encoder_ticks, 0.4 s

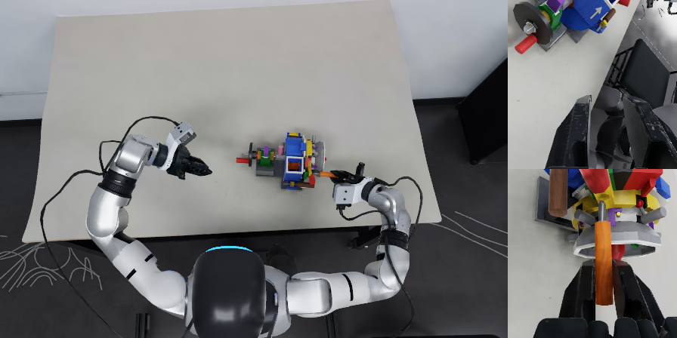R joints -12 -67 11 27 12 -43 54, 306 -249 109, 57 60 -57, 74 -7 66, 11. L joints -92 63 -65 20 -72 73 -68, 289 78 221, -6 -78 -63, -71 -41 57, 23. Camera -10 -36 1051, 34 0 -94, -1 -100 -1
1915,1280,2170,2358,2182,1554,2660,11,1006,2761,1303,2278,1230,2881,1269,23

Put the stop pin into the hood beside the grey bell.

1906,1284,2174,2355,2172,1561,2653,0,1006,2761,1303,2278,1230,2881,1269,24
